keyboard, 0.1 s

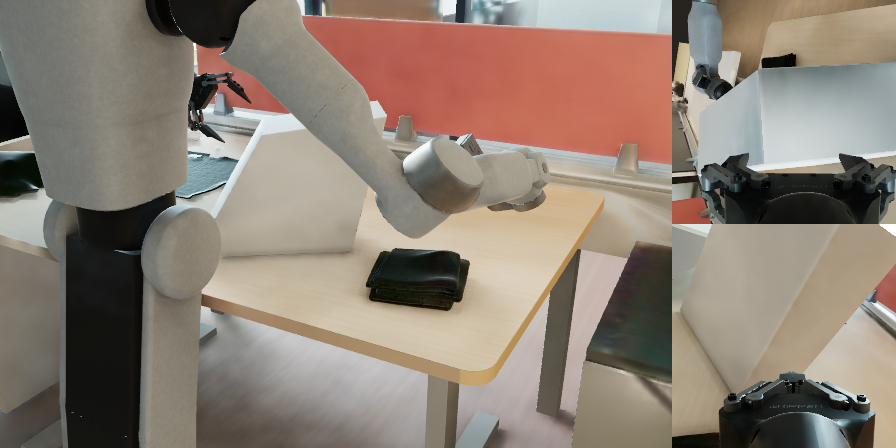R 97 481 1309, -70 35 62, 55 -29 78, 0. L -207 353 1415, 75 57 -33, -58 81 5, 102. Camera 594, 0 38 93, 100 1 0

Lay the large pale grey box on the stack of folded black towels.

R> a4 f5 w9 q2 l1 L> a2 f6 s10 i1 l1
